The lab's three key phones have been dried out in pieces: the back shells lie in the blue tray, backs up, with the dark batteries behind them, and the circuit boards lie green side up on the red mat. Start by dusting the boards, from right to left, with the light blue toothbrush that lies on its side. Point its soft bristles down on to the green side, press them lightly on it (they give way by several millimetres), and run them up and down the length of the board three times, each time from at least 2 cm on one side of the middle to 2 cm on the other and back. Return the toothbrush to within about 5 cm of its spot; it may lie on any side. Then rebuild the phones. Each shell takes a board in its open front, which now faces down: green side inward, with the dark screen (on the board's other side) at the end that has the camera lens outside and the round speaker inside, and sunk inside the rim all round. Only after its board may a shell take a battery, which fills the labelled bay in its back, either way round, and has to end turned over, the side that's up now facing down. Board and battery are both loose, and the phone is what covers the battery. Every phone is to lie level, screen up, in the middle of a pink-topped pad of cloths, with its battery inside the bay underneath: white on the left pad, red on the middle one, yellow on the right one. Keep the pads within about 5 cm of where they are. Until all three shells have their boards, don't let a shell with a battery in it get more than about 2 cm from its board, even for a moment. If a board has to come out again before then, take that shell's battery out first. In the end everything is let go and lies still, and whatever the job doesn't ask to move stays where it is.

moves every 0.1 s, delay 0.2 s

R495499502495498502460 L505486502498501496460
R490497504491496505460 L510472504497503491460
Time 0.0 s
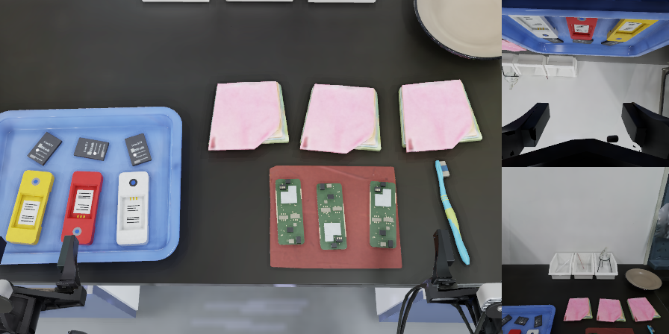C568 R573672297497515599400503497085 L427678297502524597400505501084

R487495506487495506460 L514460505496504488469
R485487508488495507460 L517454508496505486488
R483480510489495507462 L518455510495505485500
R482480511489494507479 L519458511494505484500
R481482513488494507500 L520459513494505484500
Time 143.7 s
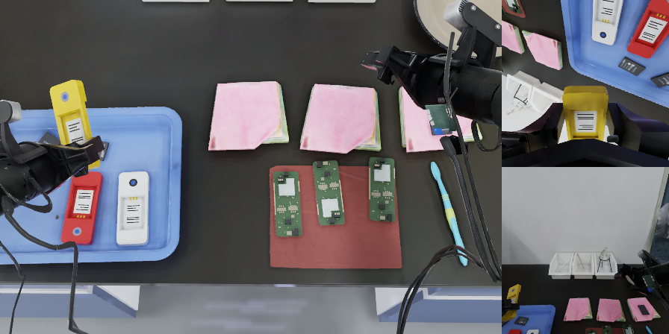C568 R544657348458567561421439513071 L443668326534569564412547496048

R464462475496501528500 L549458505499500473490
R465462474495500528500 L549457502498501474490
R466462473495499528500 L548456500497502473490
R468462471494498528500 L547454497496503473490
R469461470493497528500 L547454494495504473490
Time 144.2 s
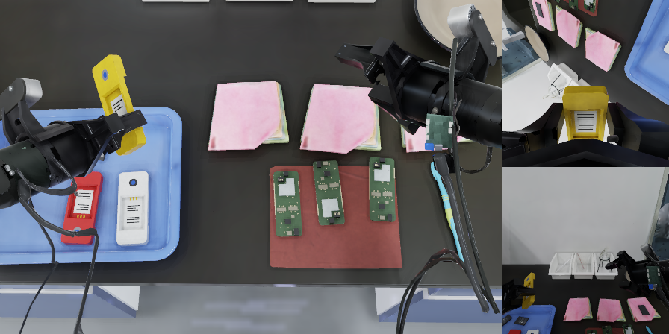C568 R530640337439551561446417515071 L462653327555556562431573495048

R471461468493496529500 L546452490494505474490
R473461467492495528500 L545452487493506474490
R476461466491493528500 L544451484492507474490
R477460466491492528500 L543451481491508474490
R479461464490491528500 L541450478490509474490
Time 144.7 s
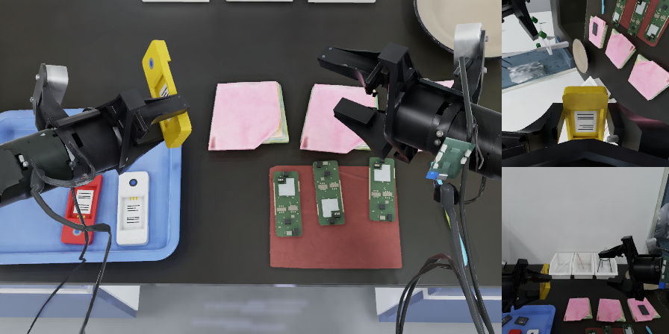C568 R520624323423530556475405517071 L479637322574541553456590492048

R481461463490491527500 L539449476489510475490
R487474477491493520500 L534451476489510477490
R491487491493495513500 L529456477490509479490
R494499502494497507500 L524462480491508482490
R495502506494498505500 L517472487494506487490
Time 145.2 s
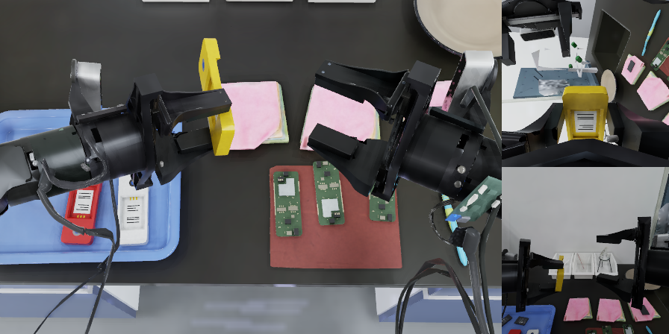C568 R514608309413510548500402520071 L493621312589525539480597483048

R495503506494498505500 L513474489495505488490
R495503506495498505500 L512476489495505489490
R495503506495498504500 L512476489495505489490
R497503506497499502500 L511477490495505490490
R498503504 L510479491496504491490
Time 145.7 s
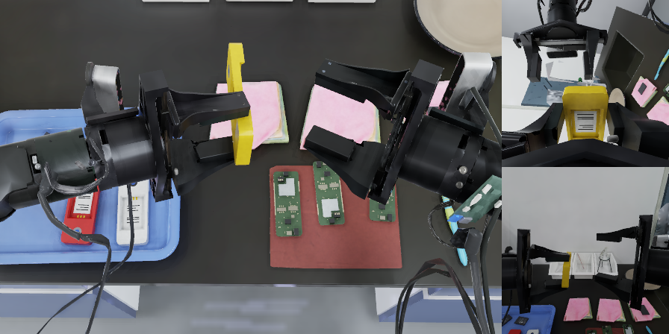C568 R513607308412507547504403523071 L498614307593517532490597477048

L509480492496504491490
L508481493496504491490
L508480493496504491490
L508481493496504491490
L507483494497503492490
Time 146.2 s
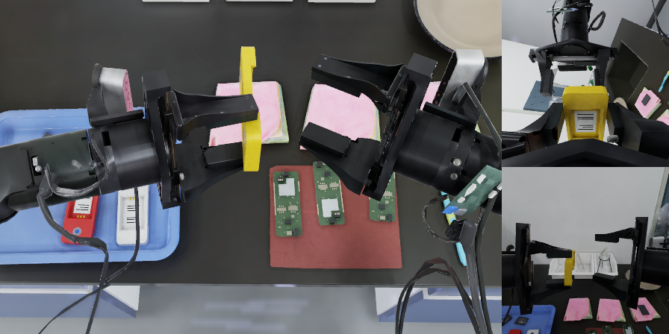C568 R512608310412507546505403525071 L500611304595514528494596474048

L506485496497503493490
L505486497498502494490
L505487498498502494490
L504487498498502494490
L504488499498501494490
